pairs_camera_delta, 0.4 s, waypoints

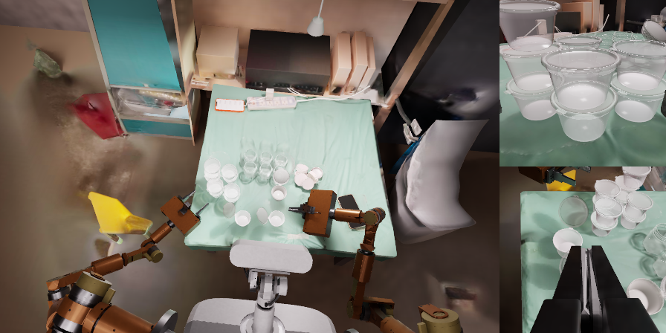R 158 160 1222, -81 -1 59, 25 -91 32, 0. L -215 140 1428, 70 -63 35, 72 64 -29, 76. Camera 1441, 2 -43 -90

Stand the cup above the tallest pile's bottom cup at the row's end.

R: position x=-2 y=+2 z=+2 rotation rx=-0.1 ry=+0.1 rz=-0.1 | L: position x=+57 y=-40 z=+52 rotation rx=+0.0 ry=-0.7 rz=-1.4
